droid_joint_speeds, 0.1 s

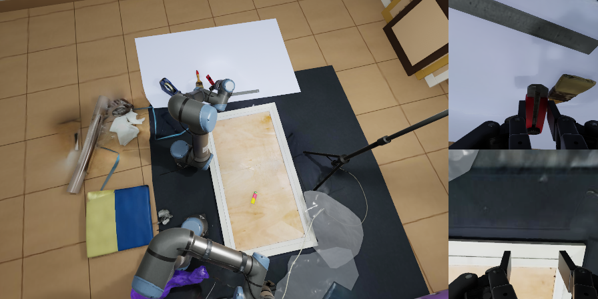R joints -123 -87 -112 -75 94 53, 299 -568 199, -1 9 -100, -100 -5 1, 50. L joints -34 -105 -124 -16 119 133, 307 696 117, -21 58 -79, -94 -33 0, 24. Camera 197 -177 1435, 6 28 -96, 98 -20 0

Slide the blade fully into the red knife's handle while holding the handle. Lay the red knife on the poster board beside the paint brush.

[0.00, 0.00, 0.00, 0.00, 0.00, 0.00, 0.43, 0.58, -0.47, 0.04, 0.91, -0.83, 1.40, 1.00]
